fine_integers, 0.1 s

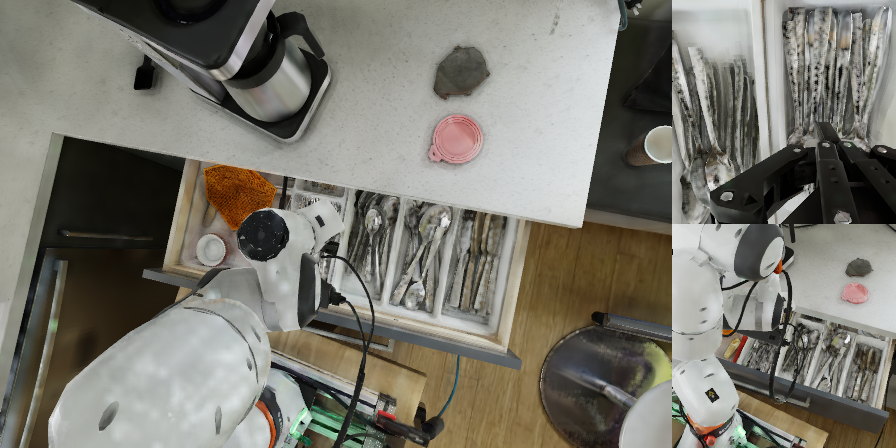R 341 23 -78, -1 0 -100, -9 100 0, 0. Camera 384 -153 753, 1 18 -98, 33 -93 -16
34118,2301,-7814,1464,-31330,54,0

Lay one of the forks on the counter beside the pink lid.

34029,2476,-8940,1559,-31289,-61,1500
